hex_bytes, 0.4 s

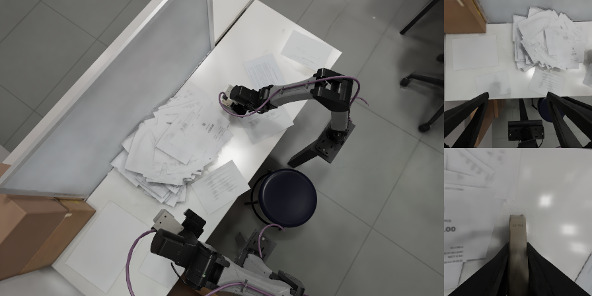R 47 1124 438, -46 84 28, 52 0 85, 22. L -137 845 -62, -37 87 31, 62 -1 78, 90. Camera 1166, 0 98 21, 100 0 0

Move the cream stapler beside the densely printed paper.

7BD81E8AE7D57F3825E07800800800800800800000
